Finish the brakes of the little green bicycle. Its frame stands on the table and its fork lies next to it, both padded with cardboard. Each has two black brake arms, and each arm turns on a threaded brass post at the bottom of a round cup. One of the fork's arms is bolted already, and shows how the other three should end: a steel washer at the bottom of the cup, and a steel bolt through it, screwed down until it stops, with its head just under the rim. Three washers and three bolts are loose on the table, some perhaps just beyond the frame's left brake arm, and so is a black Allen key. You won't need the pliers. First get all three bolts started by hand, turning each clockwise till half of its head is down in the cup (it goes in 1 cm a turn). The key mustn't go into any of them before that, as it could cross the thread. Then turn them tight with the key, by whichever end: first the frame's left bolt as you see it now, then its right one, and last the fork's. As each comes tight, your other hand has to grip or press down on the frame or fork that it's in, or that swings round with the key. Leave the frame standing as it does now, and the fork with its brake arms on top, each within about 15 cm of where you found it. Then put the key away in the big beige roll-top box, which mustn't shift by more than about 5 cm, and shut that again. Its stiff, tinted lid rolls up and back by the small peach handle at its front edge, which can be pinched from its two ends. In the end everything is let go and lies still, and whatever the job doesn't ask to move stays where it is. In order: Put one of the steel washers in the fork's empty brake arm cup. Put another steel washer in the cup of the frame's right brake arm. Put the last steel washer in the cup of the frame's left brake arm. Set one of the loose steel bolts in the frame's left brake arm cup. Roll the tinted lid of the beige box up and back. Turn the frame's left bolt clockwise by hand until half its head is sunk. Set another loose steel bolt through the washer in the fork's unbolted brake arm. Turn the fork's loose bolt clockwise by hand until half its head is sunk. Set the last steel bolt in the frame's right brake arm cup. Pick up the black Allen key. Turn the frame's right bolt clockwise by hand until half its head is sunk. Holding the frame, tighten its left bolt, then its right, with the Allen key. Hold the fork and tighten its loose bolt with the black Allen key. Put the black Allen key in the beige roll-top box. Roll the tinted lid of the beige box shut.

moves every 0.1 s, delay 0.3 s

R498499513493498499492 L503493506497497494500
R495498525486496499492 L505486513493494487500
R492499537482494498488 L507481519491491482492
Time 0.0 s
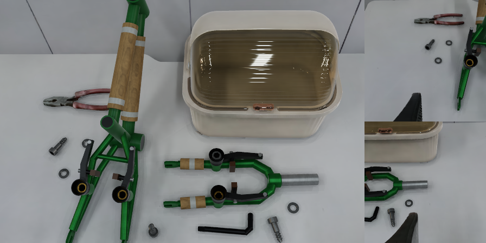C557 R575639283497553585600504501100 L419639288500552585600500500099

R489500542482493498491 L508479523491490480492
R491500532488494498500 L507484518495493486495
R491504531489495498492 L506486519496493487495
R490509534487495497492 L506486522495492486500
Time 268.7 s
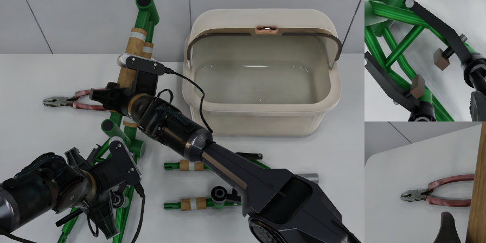C557 R455674383453557568584553514050 L453675325506595532557523421010

R517464475498503507500 L500495497496450481491
R512469482500502505500 L500495497497466487491
R508463488501502507500 L509494502497476490491
R506457491502502509500 L519493507497484493491
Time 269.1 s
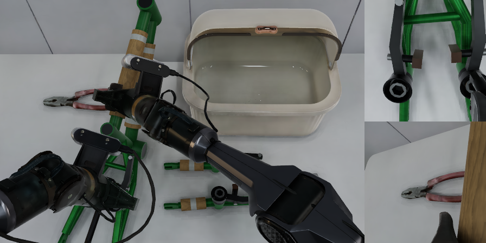C557 R458671380453557567583555512052 L453674326506594533596503473010

R506448491503502511500 L526492510495484493491
R501453494503502511500 L520495505495488495491
R500450495504502512500 L520497503494488496491
R501448496503502512500 L523498503494487496491
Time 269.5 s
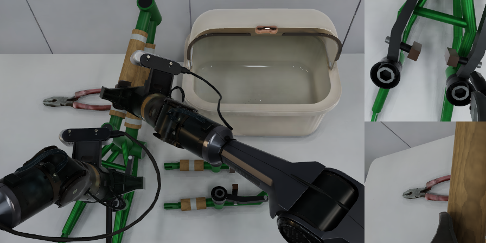C557 R463664376454556569583555511052 L457673328507594533600493500010

R502443496503502513500 L527497504493485495491
R500452496503501511500 L520497502494488496491
R504453496502502511500 L521498500494488496491
R508452496501503512500 L524499500493487496491
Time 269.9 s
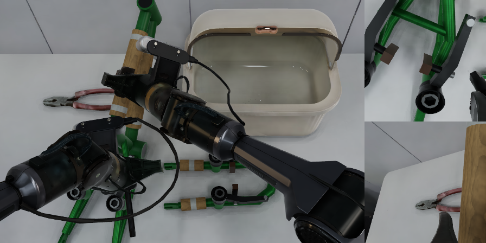C557 R465652376452550572580559512052 L464672332507595530599489512010

R511449496501503512500 L528499500493486496491
R509456496501503511500 L522498499494489496491
R509462496500503510500 L519499497495490497491
R510468496499504510500 L516499496495491498491
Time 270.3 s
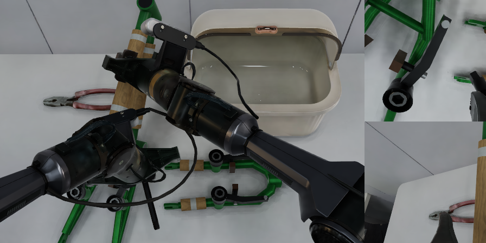C557 R468640376451544575576563513052 L472672334508596526596486524010

R510471496498504510500 L516499496495491498491
R508473495498503510500 L513499496495492498491
R506474495499502509500 L511498495495493498491
R504477494499502508500 L509498495496494498491
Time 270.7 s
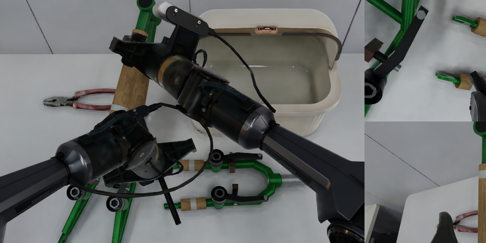C557 R472631377451540577574566512052 L479673335508597524593484534010

R503479494499502508500 L508498494496495499491
R503479494498502508500 L507498494497495499491
R503479495499502508500 L507497494497495499491
R503478495499501508500 L507497495496495499491
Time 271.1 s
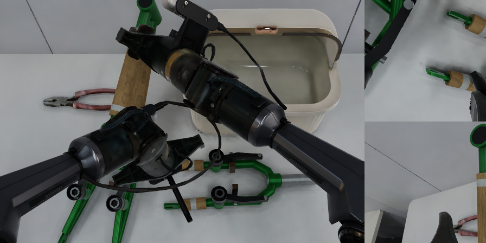C557 R475627377452539579572568510052 L482674336508597522590484539010

R501480495499501508500 L505497495497496499491
R499483495499501507500 L503497494497497499491
R498485495499500507500 L501497494497498500491
R498485495499500507500 L501497494498498500491
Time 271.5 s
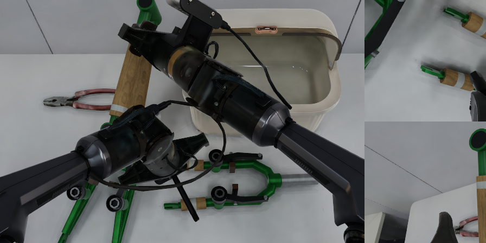C557 R477625377452539579571569509052 L484674336508597521589483542010

R497485495499500507500 L501497494
R496485494500500507500 L501497494
R496487495500500506500 L500497495
R496491496500500504500 L500497497
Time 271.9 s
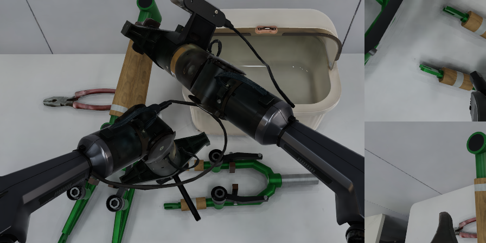C557 R478625377453539579571570508052 L485674336508598521589484543010

R495495496 L500497499
R496497497 L501497500
R498497499 L501497501
R499498500 L501497501
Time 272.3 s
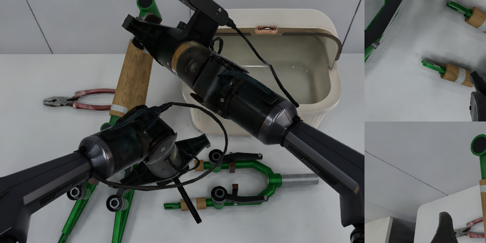C557 R478622376452537579568573507052 L484674334507598519588485544010

R500498501
R500498501
hold
R512491500499502502500 L511502500498496499491
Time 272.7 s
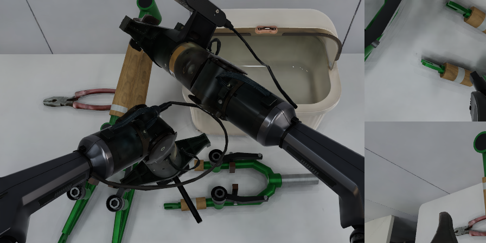C557 R477622376451537579567574507052 L485673334508598519588484545010

R525483500498505504500 L522504499496491498491
R535478501497507506500 L530507499494488497491
R530486503496507505500 L522510498494491499491
R535495504493509505500 L521512496494490500491
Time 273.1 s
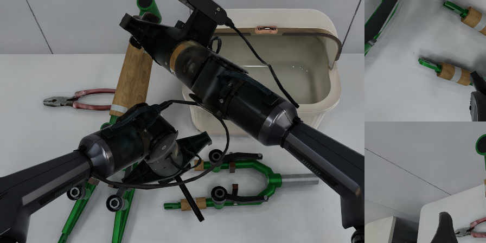C557 R477619375451535580566574508052 L487672335508598519587483547010

R540501503491510505500 L524513495494489500491
R546502502489511505500 L529514493493487500491
R535502502491509504500 L521512494494491500491
R536507501490510504500 L522514493494490500491
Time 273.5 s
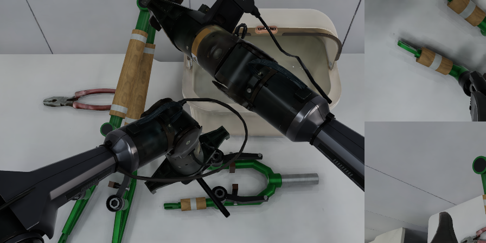C557 R488611375455534583561579501052 L497674334509598515579483559010

R540514500488511504500 L526515491494488500491
R542517499487511504500 L529516490493486500491
R545522499486512505500 L519513491495490501491
R544525498485513505500 L507510495496495501491
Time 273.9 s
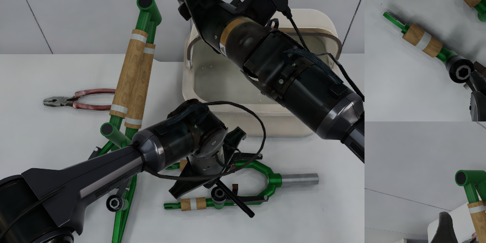C557 R500609375461538584556582489052 L506676332509599511571486569010

R539526497485512504500 L499507498498498501491
R537530496484512504500 L498506500
R537534494483512504500 L498507500
R533533494484511504500 L497507501
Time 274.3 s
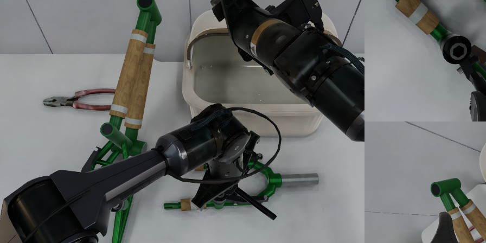C557 R511613374468545583549583474052 L511678330509599508566488574010

R532536493484511503500 L498506501
R531538491483511503500 L498504501
R529536491484510503500 L499503500
R528539490484510503500
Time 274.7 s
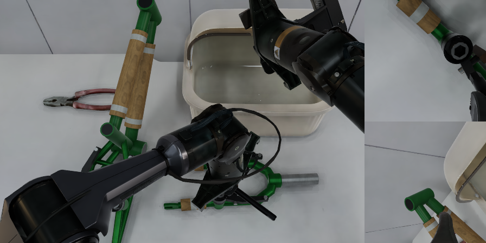C557 R522621372475556579542580457052 L511679330509599508565489575010

R528541489483511503500
R525539488484510503500
R524541487483510502500
R523544486482510502500
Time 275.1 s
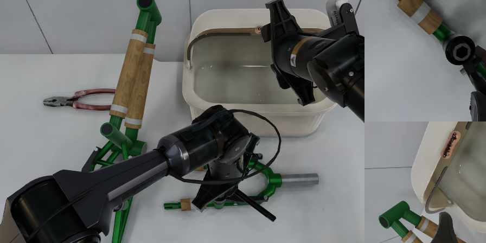C557 R530630370481566573534574441052 L511680330508599507566489575010

R522542486483510502500
R521546484482510502500
R520550483481510501500
R518550483481509501500
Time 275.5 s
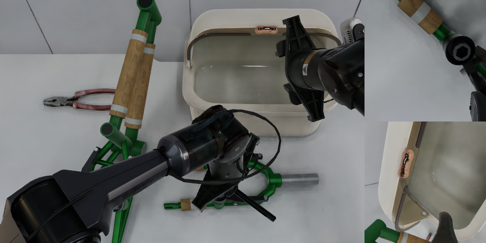C557 R538641366486577563524564427052 L511680330508599507566489575010

R517552482480509501500
R516552481480509501500
R516552480480509500500
R515552479480509500500
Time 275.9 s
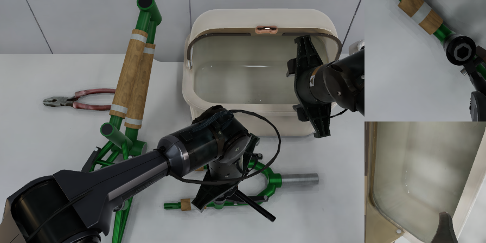C557 R543651362490584553517554418052 L511680330508599507566489575010

R514553477480508500500
R513553476480508499500
R512554475480507499500
R511553475480507498500
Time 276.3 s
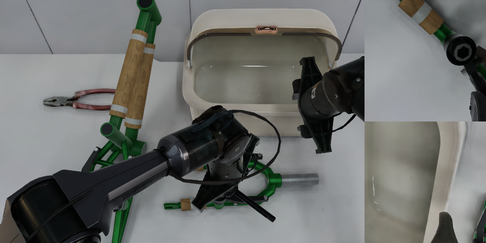C557 R547664358493592539510539409052 L511680330508599507566489575010

R510551475480507499500
R509540478484505499500
R508535479486504499500
R506532481487503498500
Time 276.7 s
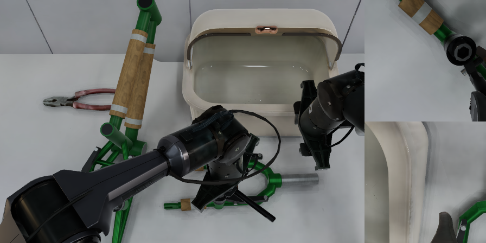C557 R550680353496597522505522403052 L511680330508599507566489575010

R505531482488503498500
R505528482488503499500
R505524483490503499500
R505521484490503499500
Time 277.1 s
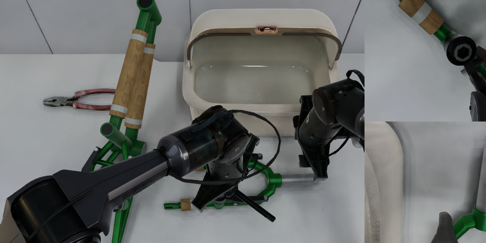C557 R551687350497599514504514401052 L511680330508599507566489575010

R505519484491503499500
R505518485491503499500
R505517485491503499500
R505518485491503499500
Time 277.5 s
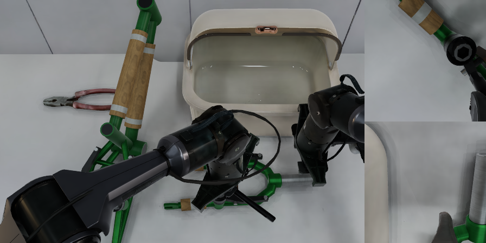C557 R551692348499600509504509401052 L511680330508599507566489575010

R504515486492503499500
R504512488493503500500
R504509489494503500500
R504509489494503500500
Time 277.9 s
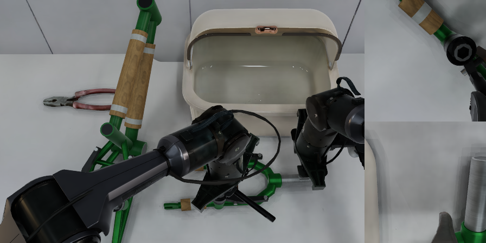C557 R552695347499600506504506400052 L511680330508599507566489575010

R503509489494503500500
R503509489494503500500
R503507490495502500500
R502504493497501500500
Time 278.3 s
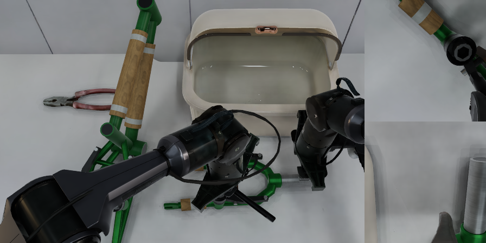C557 R552696347499600505503505400052 L511680330508599507566489575010

R501502496
R500501498
hold
hold
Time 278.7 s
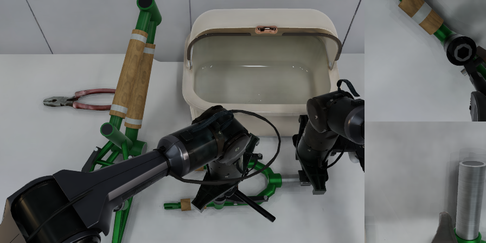C557 R552697344499600501501501400052 L511680330508599507566489575010

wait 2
R500511501 L497504502499500502491
R500520501 L495508504498500503490
R500522502 L495508504498499503490
R499520503 L496506505498500502490
R499516504 L498504505498500502490
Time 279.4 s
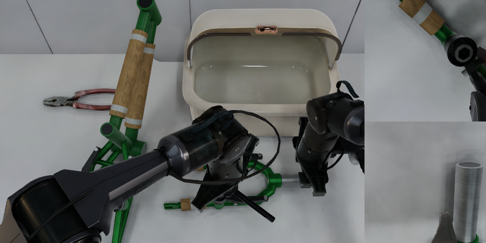C557 R552699343500600499501499400052 L510681330507600506565491575010

R500513504 L498503506
R500511504 L499502505499500501490
R500508504 L500500503
R500507504 L501498502
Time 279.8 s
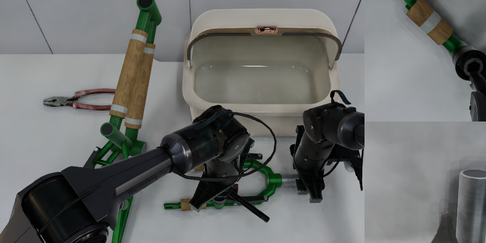C557 R552706343499600499501499400052 L508684331503600503564495576010

R500507504 L501497502
R500508504 L502496502
R500509504 L502496502
R500506503 L502496501
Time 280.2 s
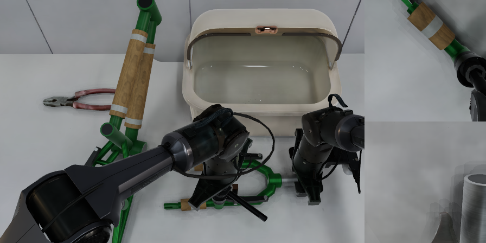C557 R552709343499600499501499400052 L508686332502600503564496577010

R501503503 L501497501
R501500504502500499460 L501498500
R501500503502500499460
R501500503501500499463
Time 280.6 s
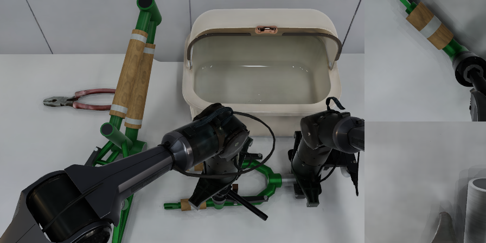C557 R552711343499600499501499400052 L508685332503600503564496577010

R501501502501500500476
R501500502501500500476
R501500502501500499476
hold
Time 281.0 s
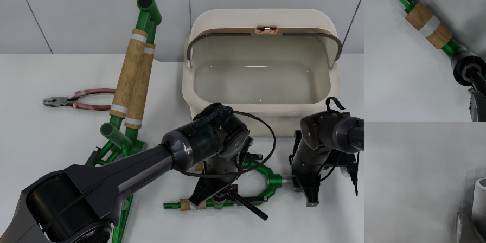C557 R552711344499600499500500400025 L508685332503600503564496576010

hold
hold
hold
hold
hold
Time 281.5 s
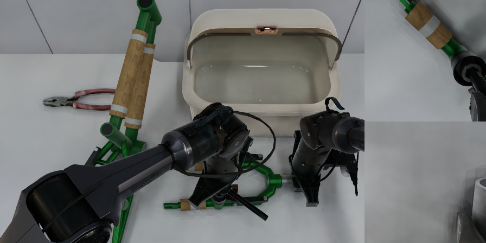C557 R552711344499600500501500400025 L508685332503600503564496576010

L499502499
L499503498
L499503498
L499503498
L499505499
L499507500
L500507500
L500509500
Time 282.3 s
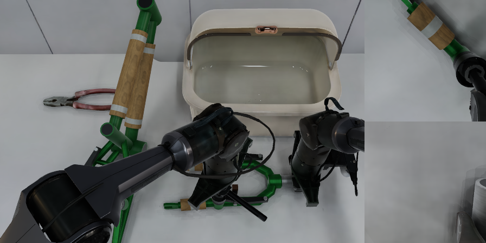C557 R552711344500600500501500400025 L508685332502600502564497576010

L499511499
L499511499
L499510499
L499508499
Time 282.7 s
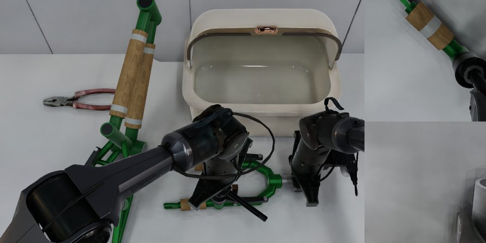C557 R552711344500600500501500400025 L508686332503600503564496576010

L499507499
L499507499
L498507499
L499506499
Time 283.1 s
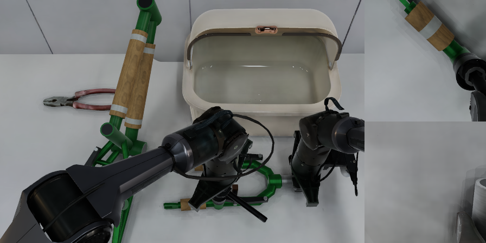C557 R552711344500600500501500400025 L508687332503600503564496576010

L499503499
L499502499
L499502499
L499502499
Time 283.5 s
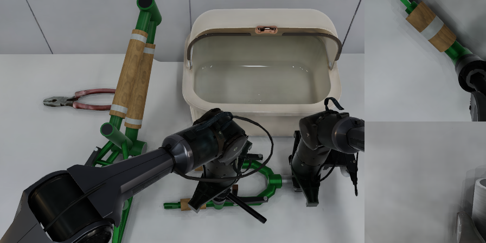C557 R552711343500600500501500400025 L508688332503600503564496576010

L500502499
L499502500
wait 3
L500502500500508501490
L501501500500516501490
L500501500500523501490
L500502500500525501490
L500502499500525501490
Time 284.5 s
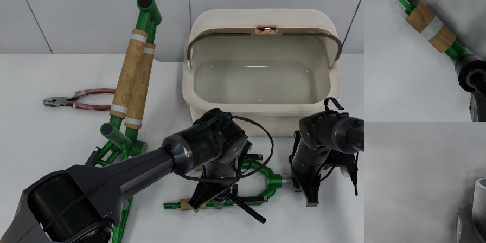C557 R552711343500600500501500400025 L508688332503600503567496574010

L500502499500525501490
L499502499501525501490
L499502499501525501490
L500502499501525501490
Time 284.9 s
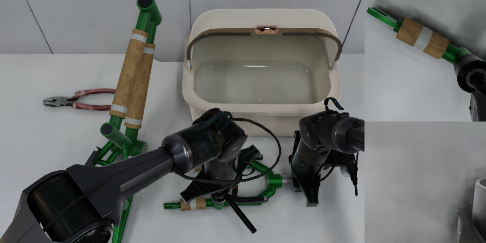C557 R552711343500600500501500400025 L508688331503600503585496553010

L500502499501525501490
L500502500501525501490
L499502500501525501490
L499502500501525501490
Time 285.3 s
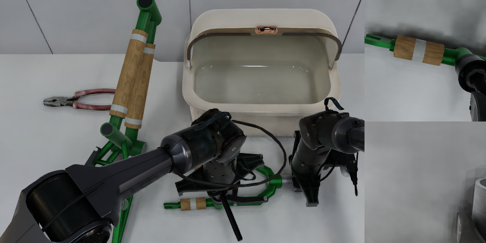C557 R552711343500600500501500400025 L507688331502600502596497528010

L499502500500525501490
L499502500500525501490
L499502500500525501490
L499502500501525501490
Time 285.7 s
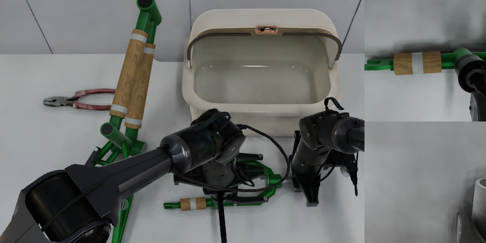C557 R552711343500600500501500400025 L507688331502600502600498500010

L499502500501525501490
L499502500501525501490
L499502501501525501490
L499502501500525501490
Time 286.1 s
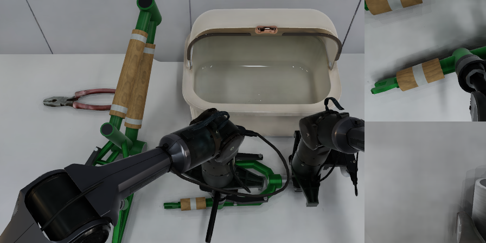C557 R552711343500600500501500400025 L506689331502600502595499470010

L499502501500525501490
L499502501500525501490
L499502500500525501490
L499502500500525501490
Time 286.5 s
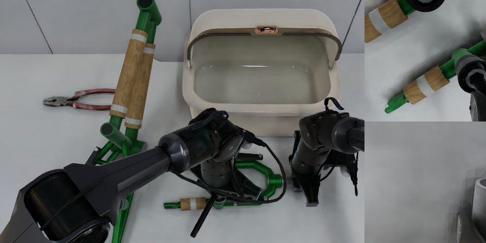C557 R552711343500600500501500400025 L506689331502600502585499447010

L499502501501525501490
L500502500500517501490
L500502500500509501490
hold
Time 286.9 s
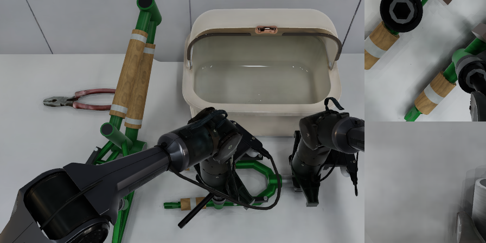C557 R552711343500600500501500400025 L506689332502600502567500426010

hold
hold
hold
hold
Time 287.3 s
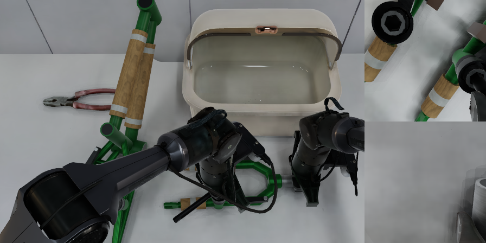C557 R552711343500600500501500400025 L505689332502600502558501419010

L500501500500508500490
L499501501500516501490
L499502501500522501490
L499501501500525501490
L500501501501525501490
L500502501501525501490
L500502501501525501490
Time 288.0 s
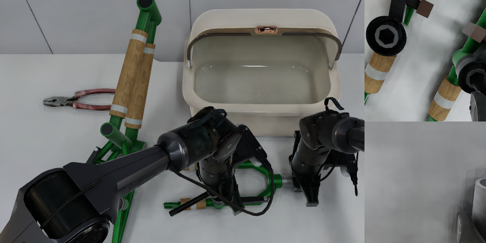C557 R552711343500600500501500400025 L505689332502600502543501410010

L500502502500525501490
L500501502501525501490
L500501501501525501490
L500502501501525501490
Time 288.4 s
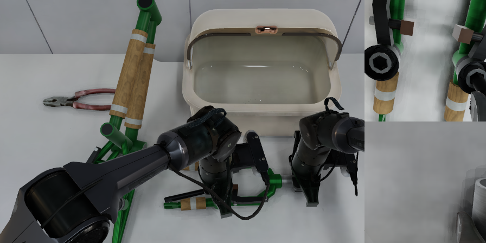C557 R552711343500600500501500400025 L505689332502600502516502401010

L500502502501525501490
L500501502501525502490
L500501502501525502490
L500502502501525502490
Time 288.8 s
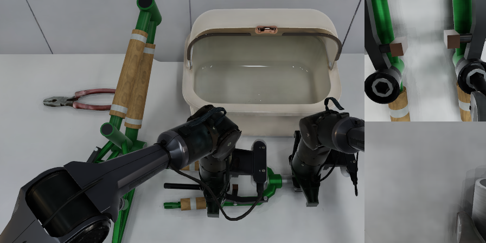C557 R552711343500600500501500400025 L505689333503600502484503401010

L500501502501525501490
L500501502501525501490
L501501502501525501490
L501501502501525501490
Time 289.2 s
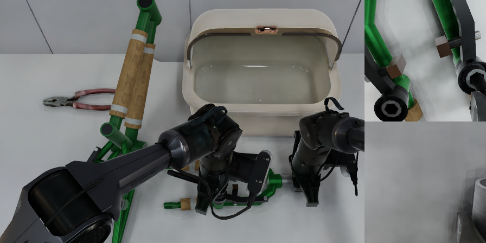C557 R552711343500600500501500400025 L505689333502600502461503408010

L501501501501525502490
L501501501501525502490
L500501502501526502490
L500501502501526501490
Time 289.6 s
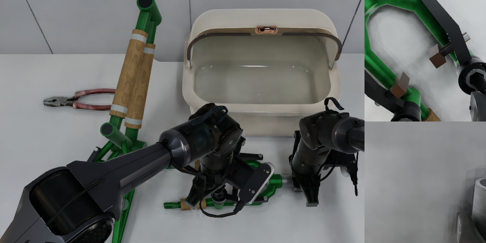C557 R552711343500600500501500400025 L506689334503600502434503425010

L501501501501526501490
L501501501501528502490
L501501499501530502490
R499500501501496501490 L502501498501532502490
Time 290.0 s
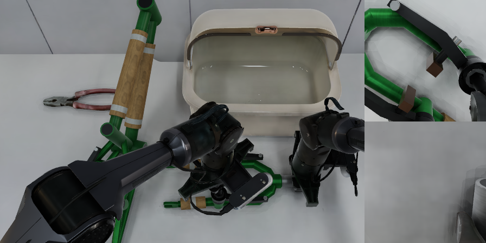C557 R552711343500600499499499400025 L506689335503600502419504441010

R499500501501495501490 L503501497501533502490
R499500502501495501490 L500500500500500500490
R499500502501495500490 L500500500500500500490
R499500502501495500490
